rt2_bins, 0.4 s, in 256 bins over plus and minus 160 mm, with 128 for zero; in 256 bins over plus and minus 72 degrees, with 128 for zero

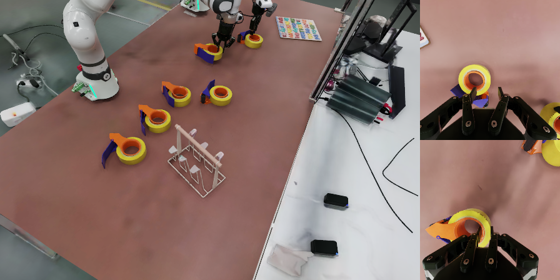R 391 40 76, -9 -5 -99, 92 38 -10, 27. L 498 289 107, -1 -3 -100, -2 -100 3, 61. Camera 851 -1134 873, -22 55 -80, 89 45 6

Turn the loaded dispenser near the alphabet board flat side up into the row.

0 128 128 128 128 128 128 254 128 128 128 128 128 128 82
